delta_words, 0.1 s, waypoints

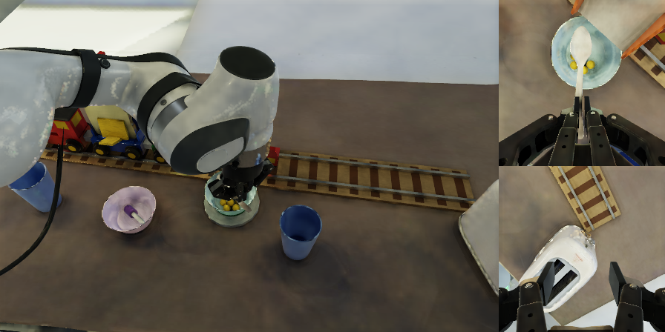R 463 365 434, 0 100 0, 63 0 77, 56. L -33 585 402, -7 99 11, 87 0 50, 9. Camera 705, -2 77 63, 100 3 0

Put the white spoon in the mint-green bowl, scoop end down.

R right 0 ccw 1 open 1 L right 7 down 17 near 2 tipnear 2 cw 1 tipright 1 close 8
